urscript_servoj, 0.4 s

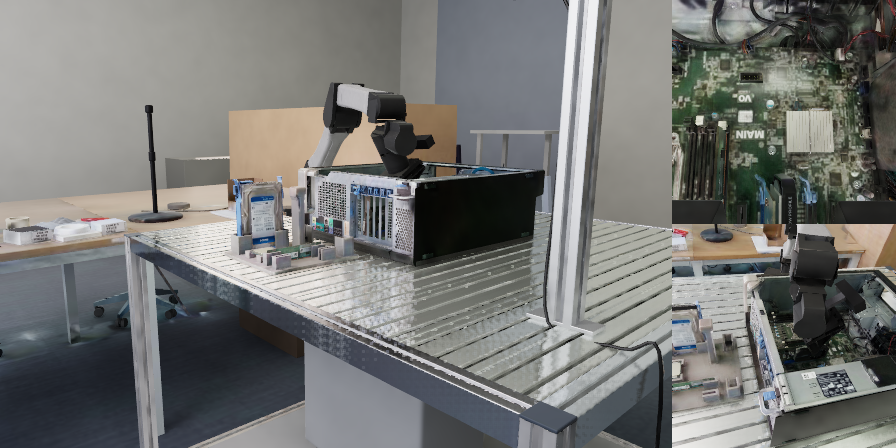R joints 17 138 129 -85 -30 -106, 428 179 84, -21 46 -86, 86 51 7, 17. Camera 1677 -135 283, -98 12 -18, 12 99 0
servoj([0.2915, 2.4160, 2.2447, -1.4802, -0.5256, -1.8541])
rq_move(197)

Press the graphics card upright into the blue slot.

servoj([0.2699, 2.4587, 2.3038, -1.5373, -0.5720, -1.8906])
rq_move(201)
